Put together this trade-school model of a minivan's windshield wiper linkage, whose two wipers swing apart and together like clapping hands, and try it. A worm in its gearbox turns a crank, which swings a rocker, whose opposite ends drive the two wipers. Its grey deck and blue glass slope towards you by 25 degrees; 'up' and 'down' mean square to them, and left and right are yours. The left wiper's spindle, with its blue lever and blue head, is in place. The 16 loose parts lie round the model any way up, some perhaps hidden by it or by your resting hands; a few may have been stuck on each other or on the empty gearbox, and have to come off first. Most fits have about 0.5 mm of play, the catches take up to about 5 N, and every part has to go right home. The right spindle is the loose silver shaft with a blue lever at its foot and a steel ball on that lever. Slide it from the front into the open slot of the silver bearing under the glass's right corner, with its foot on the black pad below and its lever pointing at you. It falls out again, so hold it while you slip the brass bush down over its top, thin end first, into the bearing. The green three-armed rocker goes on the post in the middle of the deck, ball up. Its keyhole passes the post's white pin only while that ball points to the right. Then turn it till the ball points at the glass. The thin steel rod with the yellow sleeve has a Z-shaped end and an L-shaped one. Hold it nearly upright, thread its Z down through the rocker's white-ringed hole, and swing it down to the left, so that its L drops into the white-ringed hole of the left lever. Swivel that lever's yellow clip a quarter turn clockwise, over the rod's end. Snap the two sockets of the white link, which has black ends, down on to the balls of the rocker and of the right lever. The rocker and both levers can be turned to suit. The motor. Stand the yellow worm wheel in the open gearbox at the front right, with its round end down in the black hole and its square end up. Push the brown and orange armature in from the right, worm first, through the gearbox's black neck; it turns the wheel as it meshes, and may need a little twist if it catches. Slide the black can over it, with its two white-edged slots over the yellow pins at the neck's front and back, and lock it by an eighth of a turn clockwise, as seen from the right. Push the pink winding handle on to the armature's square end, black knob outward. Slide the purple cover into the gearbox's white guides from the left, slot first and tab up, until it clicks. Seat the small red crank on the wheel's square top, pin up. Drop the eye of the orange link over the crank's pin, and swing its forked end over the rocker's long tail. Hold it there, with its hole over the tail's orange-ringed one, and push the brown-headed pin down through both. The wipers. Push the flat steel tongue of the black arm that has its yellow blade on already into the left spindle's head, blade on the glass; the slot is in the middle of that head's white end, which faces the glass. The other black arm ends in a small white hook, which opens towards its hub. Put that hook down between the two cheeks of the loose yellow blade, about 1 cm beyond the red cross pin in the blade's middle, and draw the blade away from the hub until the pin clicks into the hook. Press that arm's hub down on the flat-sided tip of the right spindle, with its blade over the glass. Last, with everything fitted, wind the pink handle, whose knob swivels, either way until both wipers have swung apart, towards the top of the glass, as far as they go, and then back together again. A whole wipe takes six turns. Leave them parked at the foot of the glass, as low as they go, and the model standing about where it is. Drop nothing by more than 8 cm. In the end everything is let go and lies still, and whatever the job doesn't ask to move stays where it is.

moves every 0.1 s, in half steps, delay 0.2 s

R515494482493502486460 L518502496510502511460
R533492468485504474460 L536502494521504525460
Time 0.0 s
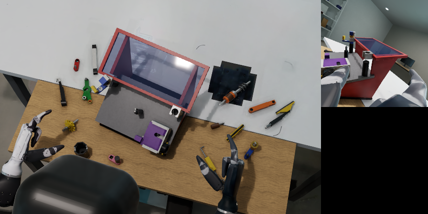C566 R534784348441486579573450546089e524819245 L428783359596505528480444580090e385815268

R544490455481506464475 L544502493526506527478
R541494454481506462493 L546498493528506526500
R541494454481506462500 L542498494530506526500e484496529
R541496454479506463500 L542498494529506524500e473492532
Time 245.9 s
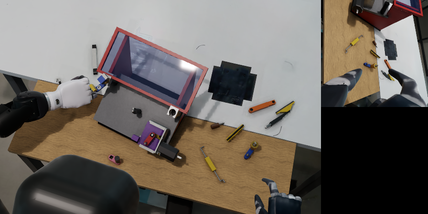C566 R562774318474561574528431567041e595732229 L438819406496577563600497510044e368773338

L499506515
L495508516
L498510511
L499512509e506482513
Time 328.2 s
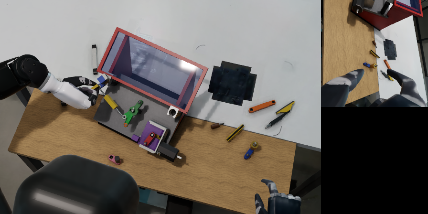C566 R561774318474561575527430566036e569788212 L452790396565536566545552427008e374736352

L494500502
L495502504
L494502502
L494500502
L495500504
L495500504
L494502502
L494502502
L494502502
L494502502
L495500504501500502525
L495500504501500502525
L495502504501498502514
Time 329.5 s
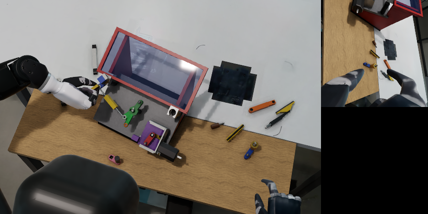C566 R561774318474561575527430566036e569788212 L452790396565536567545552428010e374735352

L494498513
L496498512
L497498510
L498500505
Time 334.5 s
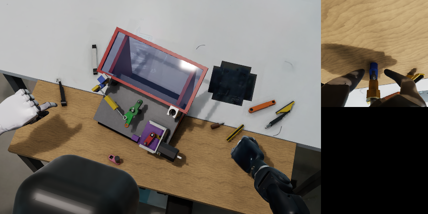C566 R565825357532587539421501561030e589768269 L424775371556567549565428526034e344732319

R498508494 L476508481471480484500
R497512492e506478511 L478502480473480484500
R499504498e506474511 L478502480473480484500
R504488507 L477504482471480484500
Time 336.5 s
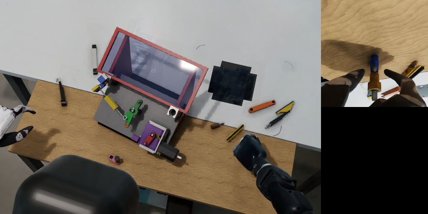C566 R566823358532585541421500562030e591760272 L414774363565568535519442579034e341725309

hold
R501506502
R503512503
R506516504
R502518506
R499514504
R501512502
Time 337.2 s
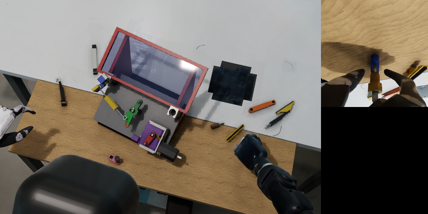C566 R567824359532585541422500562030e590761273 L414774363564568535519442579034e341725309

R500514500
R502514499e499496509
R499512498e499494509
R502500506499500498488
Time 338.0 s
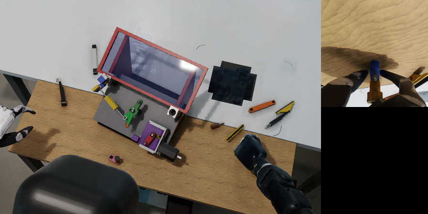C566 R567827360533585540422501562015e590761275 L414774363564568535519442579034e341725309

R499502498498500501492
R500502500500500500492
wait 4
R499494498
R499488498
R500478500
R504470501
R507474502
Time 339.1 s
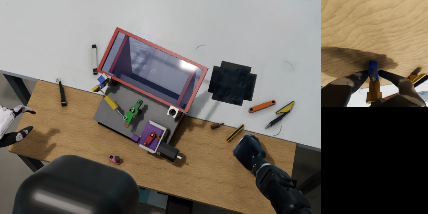C566 R567827360532586540422500562012e590761275 L414774363564568535519442579034e341725309

R507484502
R504492501
R503494501
R503494501
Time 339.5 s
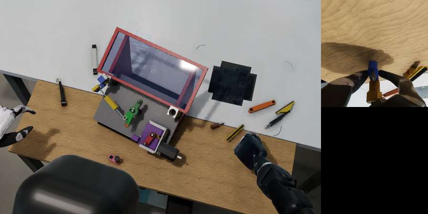C566 R567824360532585541422500562012e590759274 L414774363564568535519442579034e341725309

R503496501
hold
hold
hold
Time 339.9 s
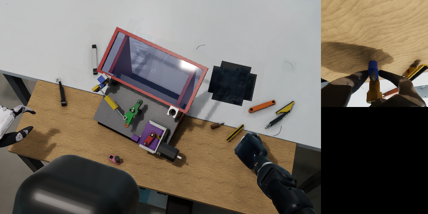C566 R567823360533585541422500562012e591759274 L414774363564568535519442579034e341725309

R480490486504496499492
R459480472508492497492
R445484462508490497492
R442496454505490496492
R443500456506490498492
R437500458504490499492
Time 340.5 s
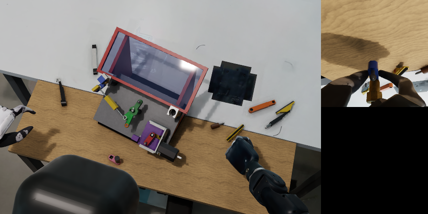C566 R559820355532583546418499558012e592758271 L414774363564568535519442579034e341725309

R435502459502492499492
R432500462503492501492
R431500464503492501492
R424502464503490501492
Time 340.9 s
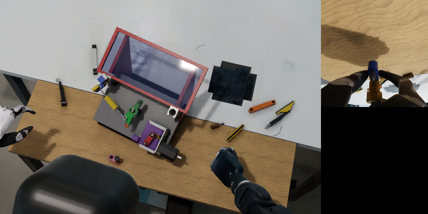C566 R546818347531580551415500553012e591761269 L414774363564568535519442579034e341725309

R423500467503490501492
R420500470501490502492
R417500473499490503492e475550515
R416498476499490504492e472554516
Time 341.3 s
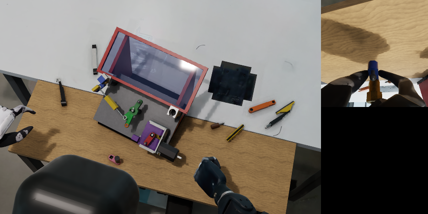C566 R535818341530579553413501548012e590765270 L414774363564568535519442579034e341725309

R411506473498490505492
R409510474497490503492
R409502482498490505492
R406500492498488507492
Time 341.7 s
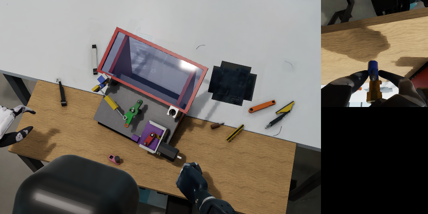C566 R520818336528580554411502545012e584774275 L414774363564568535519442579034e341725309

R407502500498488505492
R406500504498490505492
R407500517496490506492
R412504526494488506492
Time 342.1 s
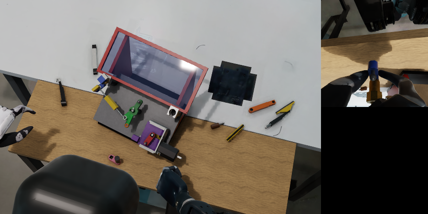C566 R508819335525581552409502541012e577780282 L414774363564568535519442579034e341725309

R422504533495490504492
R450498521499494503492e461518528
R461498522499496504492e469514521
R466510518495496504492
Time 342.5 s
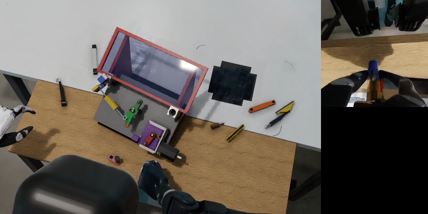C566 R495820340521584550407502536012e567784292 L414774363564568535519442579034e341725309

R469512519494496502492
R469504521497496503492
R475500515
R484504510
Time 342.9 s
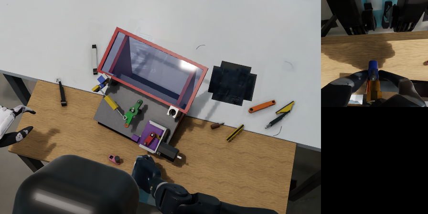C566 R490822343519586547406502535012e563785296 L414774363564568535519442579034e341725309

R488510508
R491512510
R492514507
R492514507
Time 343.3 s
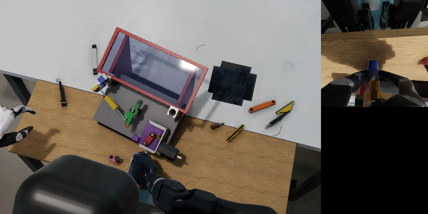C566 R488823346518586547406501535012e561785297 L414774363564568535519442579034e341725309

R493510504
R494506502
R494502500
R496502499
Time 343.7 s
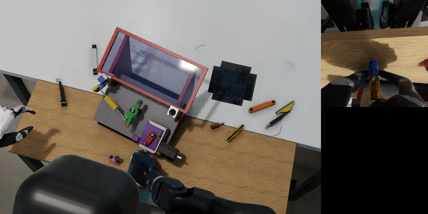C566 R488825347518586547406501534012e560786298 L414774363564568535519442579034e341725309

R496502499
R495502498
R496502499
hold
hold
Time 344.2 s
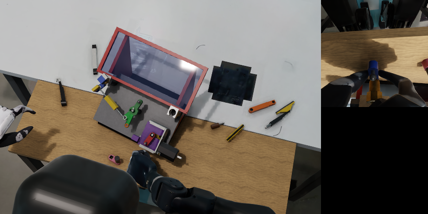C566 R487825347518586548406501534012e560786298 L414774363564568535519442579034e341725309

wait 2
R500504500
R499508498
R499512498
R499512498
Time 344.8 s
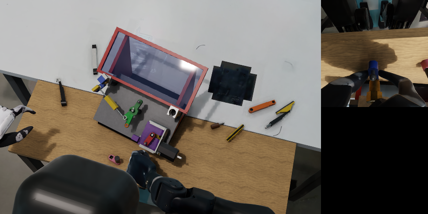C566 R487825347518586548406500534012e560786298 L414774363564568535519442579034e341725309

R500512500
R500510500
R500506500
R502506499
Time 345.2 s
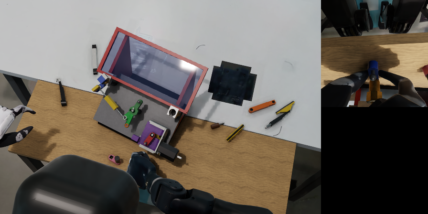C566 R487827347517586548406500534012e560787297 L414774363564568535519442579034e341725309

R502504499
R502504499
R502504499
R502504499
R502504499
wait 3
R502502499500500500514
R502502499500500500509
R502502499497500499505
hold
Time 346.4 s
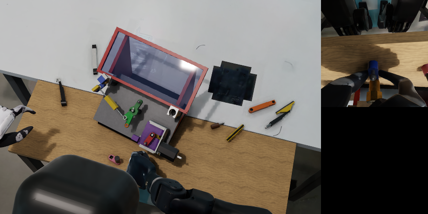C566 R487827347517586548406500534013e560788297 L414774363564568535519442579034e341725309

R498496501
hold
R499496498500498500515
R497496499500498500515
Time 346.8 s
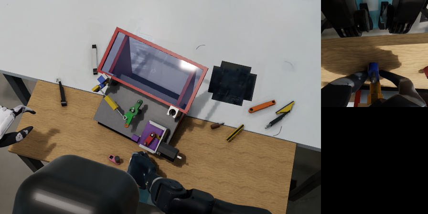C566 R487828347517586547406500534014e560788297 L414774363564568535519442579034e341725309

R499490496500500500508
R497482492
R494470487
R492462484
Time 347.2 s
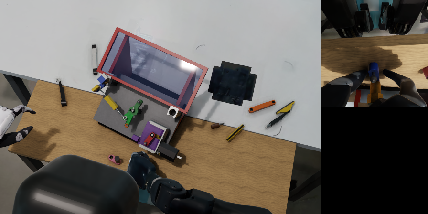C566 R487827346518587547406501534024e560787297 L414774363564568535519442579035e341725309

R493472492
R496486499
R499494503
R499496503
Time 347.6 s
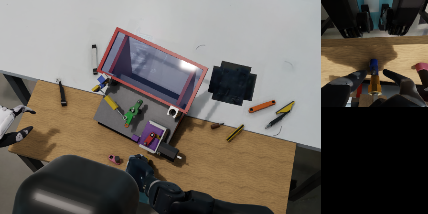C566 R485823343518586547405502532024e560786298 L414774363564568535519442579035e341725309

R499496504
R501496504
R501496502
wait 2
R502474495499502503500
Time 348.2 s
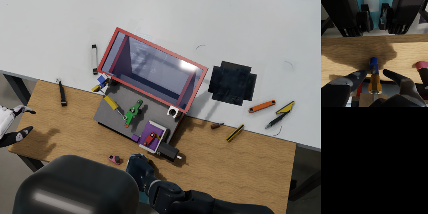C566 R486823344518586547406501533024e560786298 L414774363564568535519442579035e341725309

R505448490496504506500
R520430504487512513514
R537424515481518517514
R550422527481522517508
R554426528482520515500
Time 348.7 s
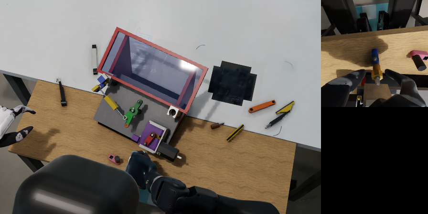C566 R487813342512592538408496539032e562782300 L414774363564568535519442579035e341725309

R555428532482520515500
R557430536481522517500
R557430538481524519500
R557432536481522519500
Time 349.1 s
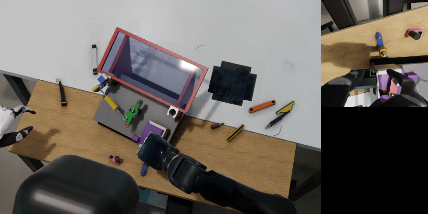C566 R495798347502598521415490551035e568772301 L414774363564568535519442579035e341725309

R555434536481522519500
R555436538481522519500
R555438536482520521500e527448493
R555440536480520522500e525448492
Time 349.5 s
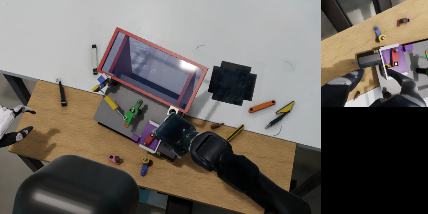C566 R504784353487599507426486565035e574763300 L414774363564568535519442579035e341725309

R541460528491514511500
R522482516501506502500
R504500501
hold
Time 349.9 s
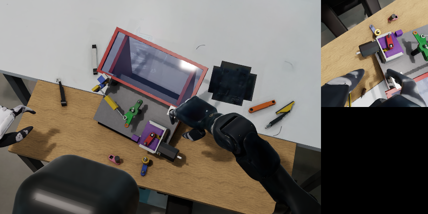C566 R512774358475597499435485575035e577756300 L414774363564568535519442579035e341725309

hold
L516512492508508512493
L533524486518516521493
L547532482521520525500
L549536481521520525500
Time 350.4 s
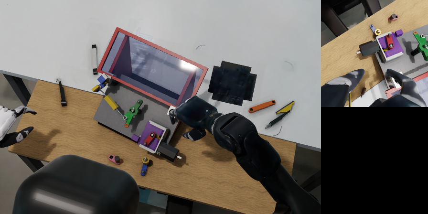C566 R512774358476597499435485574035e578756299 L415775363561570537525439575034e341726310

L549536481520526521500
L532524489513510513500
L531524492516504516500e469672390
L538536481521506525500e478688391
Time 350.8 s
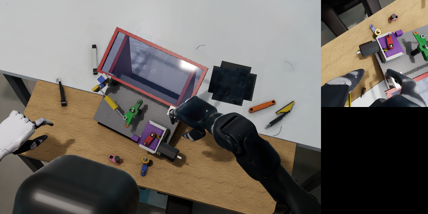C566 R512774358476597499435485574035e578756299 L424781359556574537546435560033e341736314

L542550475527506531500e492692403
L538554476535504535500
L538554481534502533500
L547546478522508520500e531612474
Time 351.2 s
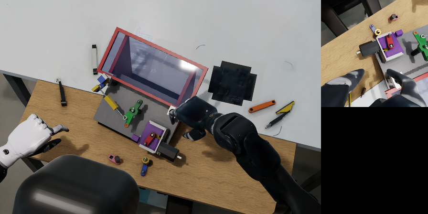C566 R512774358476597499435485574035e578756299 L434786356550576542562435544033e340754308

L558532478522516520500e536592494
L561528481524516519500
L562528483525514519500
L566530477526516521500e553580507
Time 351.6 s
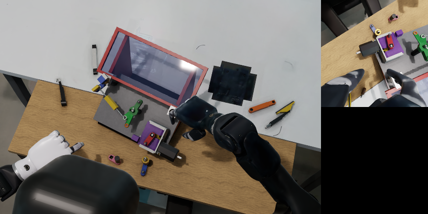C566 R512774358476597499435485574035e578756299 L442796351537576553577443527033e345776302

L568530477524518521500e559580505
L569530479524516521500
L568528481527514523500
L546516486515510512500
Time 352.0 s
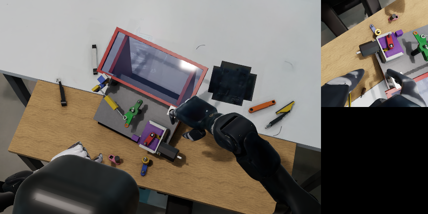C566 R512774358476597499435485574035e578756299 L454804346531571563589454508033e354789304

L548516486514510510500
L554526486522512520500
L546522486513510514500
L547516488515510514500
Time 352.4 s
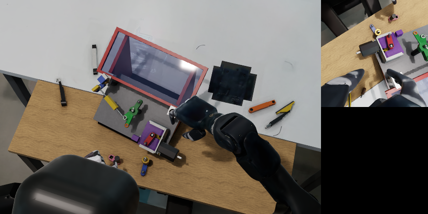C566 R512774358476597499435485574035e578756299 L463809343527565571594466495033e363797307

L553528488524512521500
L546522486515510514500
L547518488515508512500e547508545
L548524492521510518500e554502558
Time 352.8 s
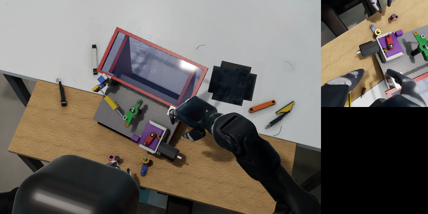C566 R512774358476597499435485574036e578756299 L471814340525560576597480485033e372803311

L545516491516512516500
L539512497515508512500
L534514501514504510500
L531518498510504509500e538492544
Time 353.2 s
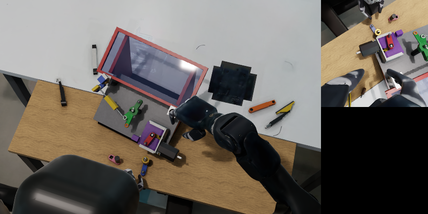C566 R512774358476597499435485574036e578756299 L479819338523554581597492478033e381804318

L525512498506502506500e532482550
L518506509508504504500
L513506513
L507508514
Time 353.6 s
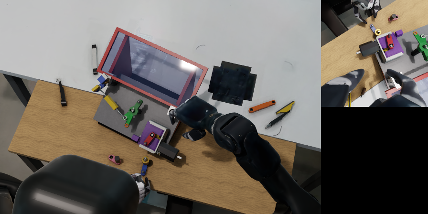C566 R512774358476597499435485574036e578756299 L483823338521551583597500475033e386804324

L506508513e506490519
L506510513e507488521
L508508512
L503506509
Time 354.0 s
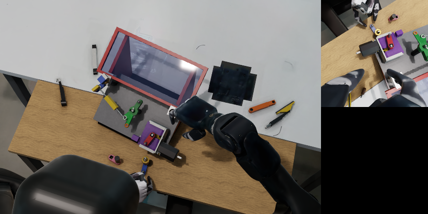C566 R512774358476597499435485574036e578756299 L485825339522551583597499475033e388803326

L501500504
hold
hold
hold
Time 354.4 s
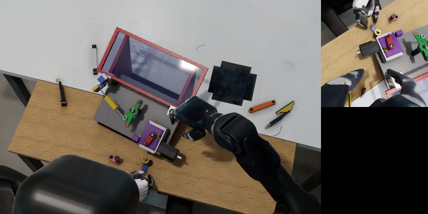C566 R512774358476597499435485574036e578756299 L485826340522550584597500475033e388802328

hold
L504504507
L504510511
L505512513500498500500
L505510513
L503506509
L503506509
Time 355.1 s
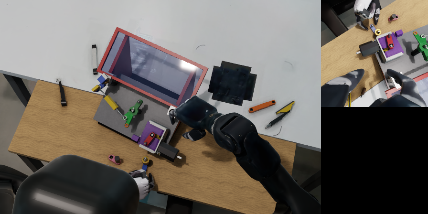C566 R512774358476597499435485574036e578756299 L485828342521550584597500475033e388802328

L505506509
L503506509
L501506510
L501508508500496500485
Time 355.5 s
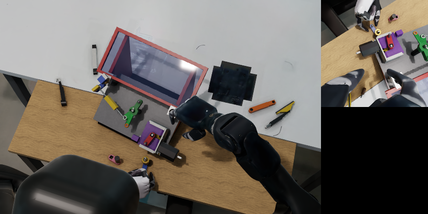C566 R512774358476597499435485574036e578756299 L486828343522550584597500475033e389802328

L500508506500496500485
L499506504499498503480
L499502504501498502485
L499500503500498500492
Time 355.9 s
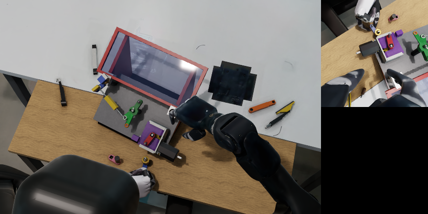C566 R512774358476597499435485574036e578756299 L487829344522550584597499475015e389802328

L499502503500498500492
L499500503500500500492
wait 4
L499494498
L499486496
L497476492
L499466490
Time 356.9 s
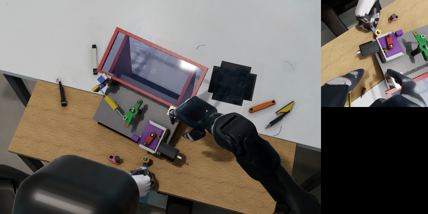C566 R512774358476597499435485574036e578756299 L486829344521550584597500476012e389802328

L500476494
L501486497
hold
hold
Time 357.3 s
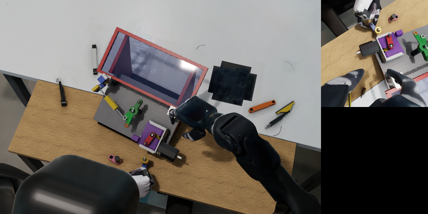C566 R512774358476597499435485574036e577756300 L486825343521550584597499476012e389801329

R487496517499494496500 L497472491502504499492
R474492534498488494500 L493446479504510501492
R463488540499486496500 L499424484509518497492
R462490536499486496500 L504418492515524495492e493438561
R470496523499490496500e475474532 L504436501516520497492e497440558
